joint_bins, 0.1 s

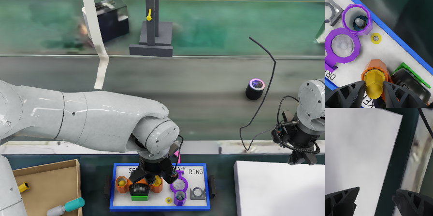R joints 65 -33 -76 -108 31 11 68, 362 -342 144, 0 0 -100, 98 18 0, 45. L joints 148 70 -143 -111 -39 19 -55, 312 17 84, -5 -4 -100, -64 77 0, 19. Camera 0 11 855, 58 -1 -81, 0 -100 1

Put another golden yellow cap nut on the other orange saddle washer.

128 128 128 128 128 128 128 146 126 133 128 125 129 137 130 46
